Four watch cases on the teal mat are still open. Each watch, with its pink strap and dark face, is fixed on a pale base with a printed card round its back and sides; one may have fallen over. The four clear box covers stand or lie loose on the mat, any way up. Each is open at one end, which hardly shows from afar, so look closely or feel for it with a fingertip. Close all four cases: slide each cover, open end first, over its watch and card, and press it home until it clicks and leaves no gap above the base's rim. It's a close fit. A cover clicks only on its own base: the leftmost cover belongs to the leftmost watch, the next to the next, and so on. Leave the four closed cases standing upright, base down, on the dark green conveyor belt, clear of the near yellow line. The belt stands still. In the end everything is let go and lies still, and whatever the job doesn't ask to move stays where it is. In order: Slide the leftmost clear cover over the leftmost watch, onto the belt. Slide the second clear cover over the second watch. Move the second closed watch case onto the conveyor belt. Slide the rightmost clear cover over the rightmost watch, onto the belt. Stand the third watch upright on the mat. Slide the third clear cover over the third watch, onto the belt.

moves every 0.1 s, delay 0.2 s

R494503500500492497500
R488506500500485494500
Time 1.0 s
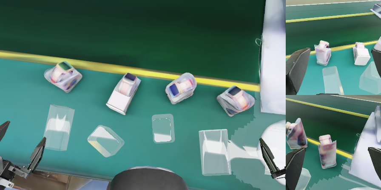C581 R571673258466526590594502535082e558675184 L434656258539529587591498460082e430675201

R484509500500479492500
R482510500500478491500
R482510500501477491500e516490504
R482510499501477491500e517487503
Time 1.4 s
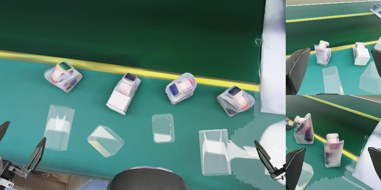C581 R567675258453528583586496550082e560674185 L434656258539529587591498460082e430675201

R482509498501477492500
R482508499502477493500
R483509498502478492500
R484511498501478491500e516489511
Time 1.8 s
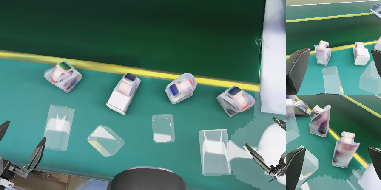C581 R561678258436535568569488571082e565671187 L434656258539529587591498460082e430675201

R484511497501478491500e517485510
R484510497501477492500
R484508497502478494500
R485509496502477493500
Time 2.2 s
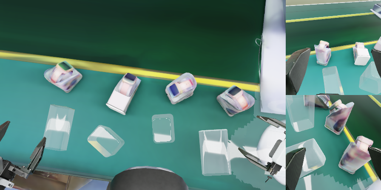C581 R556682257424543549546482587082e570668192 L434656258539529587591498460082e430675201

R487510495502478492500e513489517
R487510495501478492500e514485517
R487509494502477492500
R487507495503478494500
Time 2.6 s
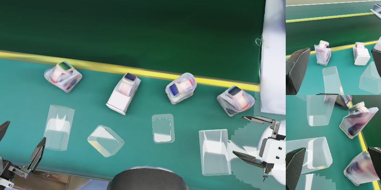C581 R551686256418550528519478596082e574667198 L434656258539529587591498460082e430675201

R489508493502478494500
R490508493502478493500
R491507492502477493500
R492507492502478494500e507483523
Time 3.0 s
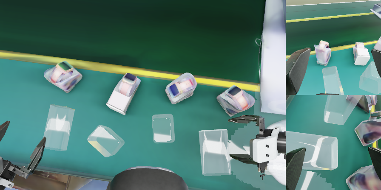C581 R546690254418557507491476597082e578662204 L434656258539529587591498460082e430675201

R493507491502478494500
R493507491502478494500
R494507491502478494500
R498508490502478492500
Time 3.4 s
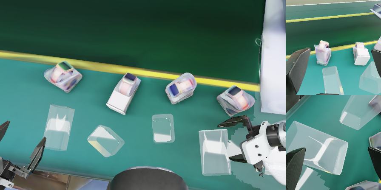C581 R543692251425564486463475589082e580657212 L434656258539529587591498460082e430675201

R498508490501478493500
R499507490501478493500
R500507491500478493500
R501508490500478493500
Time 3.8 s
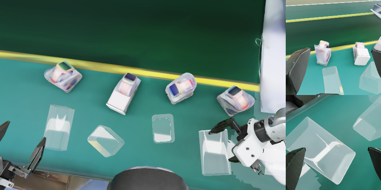C581 R541695248436570469438477575082e581654219 L434656258539529587591498460082e430675201

R501508491500478493500
R502508491499478492500
R503507493499478492500
R503507493498478493500
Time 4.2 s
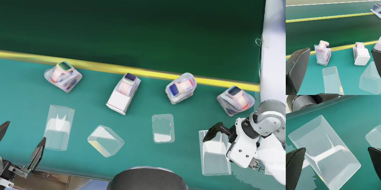C581 R540697245452575454418482555082e579651228 L434656258539529587591498460082e430675201

R503507492498478493500
R504507493498478493500
R504506495498478492500
R504505497498478493500
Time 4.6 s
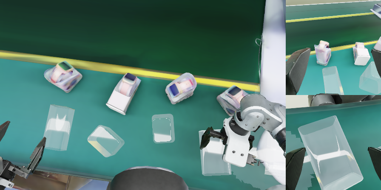C581 R540699243473577443405489530082e576649236 L434656258539529587591498460082e430675201

R505504498498478492500
R505504498497479492500
R504502500499486494500
R504501501500494497500
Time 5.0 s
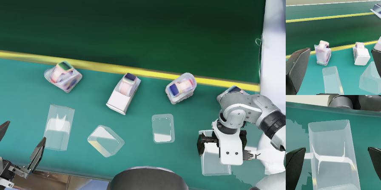C581 R541701241496577436400497503082e571647244 L434656258539529587591498460082e430675201

R502499503
R500498505
R500498505
R499498505
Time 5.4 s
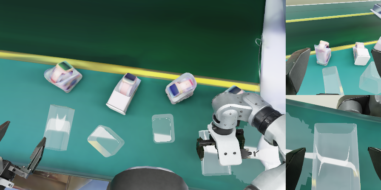C581 R542702240504575434400500494082e568647247 L434656258539529587591498460082e430675201

R499498504
R500499503
hold
hold
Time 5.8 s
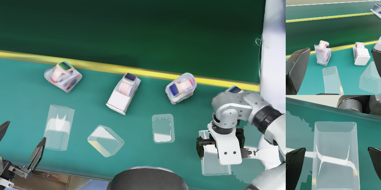C581 R542701240504576435400501494082e568646247 L434656258539529587591498460082e430675201

hold
hold
R500510497
R500519495
R500523494501501500500
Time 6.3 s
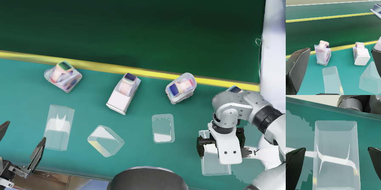C581 R542701241504576435400501495082e568647247 L434656258539529587591498460082e430675201

R500516497
R500514497e496499504
R500513497e494498506
R503513494
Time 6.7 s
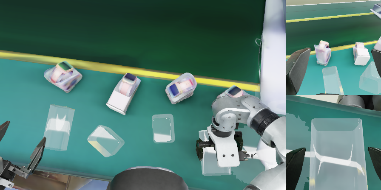C581 R542707239502576436400500496082e568650247 L434656258539529587591498460082e430675201

R503511493
R502510494
R501509495
R500508496
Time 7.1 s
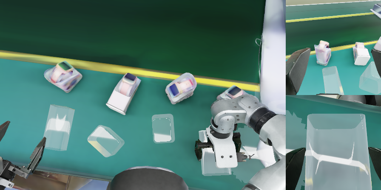C581 R542711238503577436400500496082e567650248 L434656258539529587591498460082e430675201

R500507497e497500503
R500506497e497500503
R502505496499499499478
R501503496499499499478
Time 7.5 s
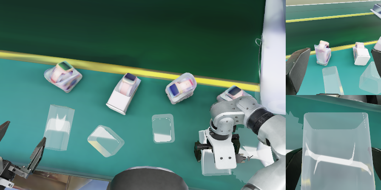C581 R542713238502577436400500496082e567651248 L434656258539529587591498460082e430675201

R501502497499499500487
R501502497499499500488
R501502497499499500488
R500502497499499500488
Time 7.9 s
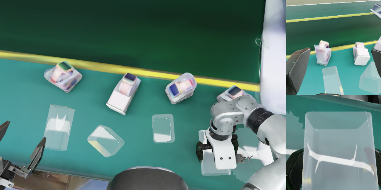C581 R542714237503577436400500496073e566651248 L434656258539529587591498460082e430675201

R500502497
R500502497
R500502497
R500502497
R500502498
R500502498
R500502498
R500502498
R500490498
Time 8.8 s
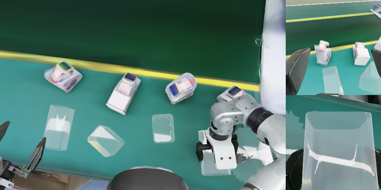C581 R542714237503577436400500495073e566651248 L434656258539529587591498460082e430675201

R500477498
R500464499504505497490
R500459500509510494490
R500461501512513492490
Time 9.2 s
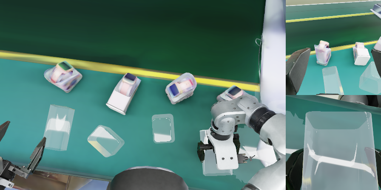C581 R542709238504578437400501496073e568647247 L434656258539529587591498460082e430675201

R498466500513513492490
R499471503513513492490
R500473505514513492490
R500477513515512492490
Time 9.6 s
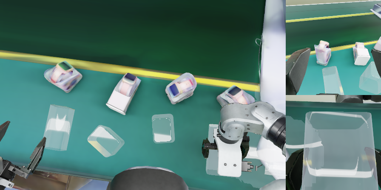C581 R543696240503587450401510512073e573634241 L434656258539529587591498460082e430675201

R501479519516512492490
R502482525516512492490e499485492
R503482528517513492490e498486494
R506485526516513491490
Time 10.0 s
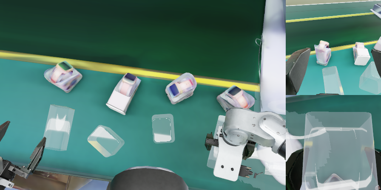C581 R544688246507594468406516528073e575628234 L434656258539529587591498460082e430675201

R507486525515514491490
R508485528517512491490
R507483530519512491490
R508483529519511491490
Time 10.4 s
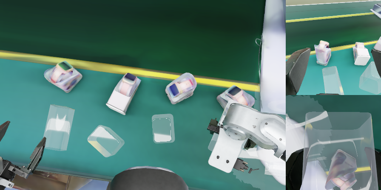C581 R545683255513598484413519545073e574624233 L434656258539529587591498460082e430675201

R508482529519512490490
R509484528519511490490
R510485527520511490490
R512489527520511490490e493490503
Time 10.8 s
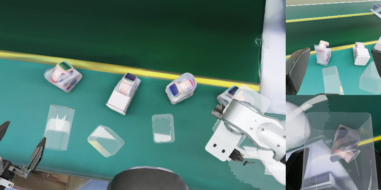C581 R548678264523597502422517560073e573622233 L434656258539529587591498460082e430675201

R513491527520511490490e492490505
R516498524518511491490
R517503520515510492490
R513501519514508493490
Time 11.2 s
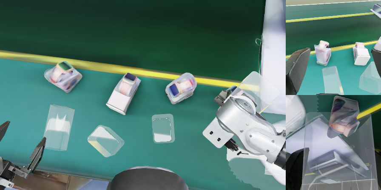C581 R552674272536591519432511572073e571619235 L434656258539529587591498460082e430675201

R507499513510504495490
R506499511508503496490e493493505
R505499510507503497490e492492504
R507500509507504497490
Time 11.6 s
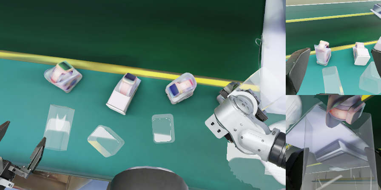C581 R556675277545585527439507579073e570619237 L434656258539529587591498460082e430675201

R508503506505504497490
R506501508506503497490
R505500510507502497490
R504499509507502497490e492495506
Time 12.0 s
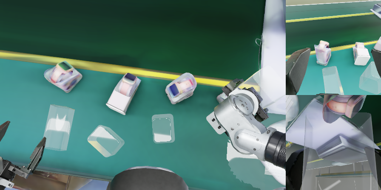C581 R559676279549582530442504582073e568618239 L434656258539529587591498460082e430675201

R502498507505501498490e492494504
R501498503
R502500501
R500498502
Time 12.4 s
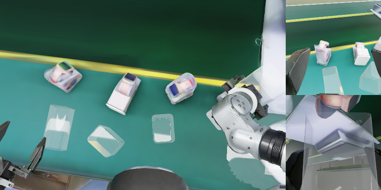C581 R559676281552579534443502582073e566617241 L434656258539529587591498460082e430675201

R500498503
R500498503
R500498502
R500498502
hold
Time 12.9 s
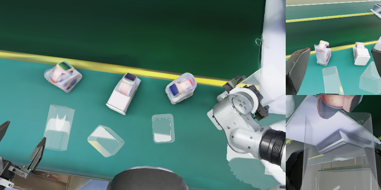C581 R560676281552579533444502583073e566617241 L434656258539529587591498460082e430675201

hold
hold
hold
R501501501
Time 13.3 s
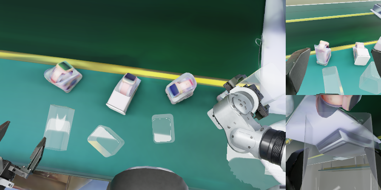C581 R560676281552579534444501583073e566617240 L434656258539529587591498460082e430675201

R502502502500500501490
R502506502
R502509500
R501510499
R501508500
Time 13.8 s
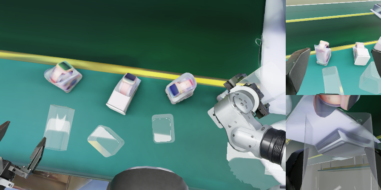C581 R560677282551579534444500583073e566617241 L434656258539529587591498460082e430675201

R501507499
R501506499
R501507499
R500507499
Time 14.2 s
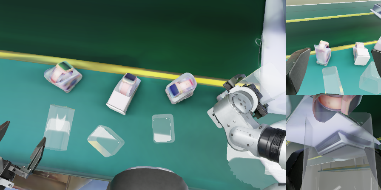C581 R560679282551579534444500583073e566618242 L434656258539529587591498460082e430675201

R498505497
R496503495
R495502493
R494502493
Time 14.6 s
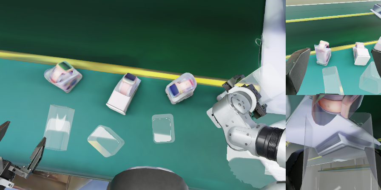C581 R560680282551579534444500583073e565619243 L434656258539529587591498460082e430675201

R494503493503500495490
R495504494506500489490
R496505496507500489490
R501505497507502492490
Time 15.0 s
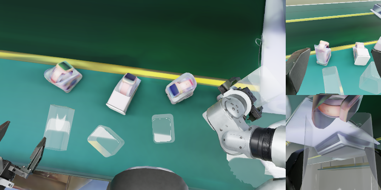C581 R557681281554576537443500582073e562619246 L434656258539529587591498460082e430675201

R501506498506503494490
R501507499505502494490
R502508500503502496490
R504509502501502498490e491507506
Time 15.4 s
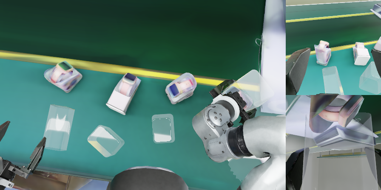C581 R555683281561567542443501582073e553622254 L434656258539529587591498460082e430675201

R504511502
R504511500
R505511499
R503511500
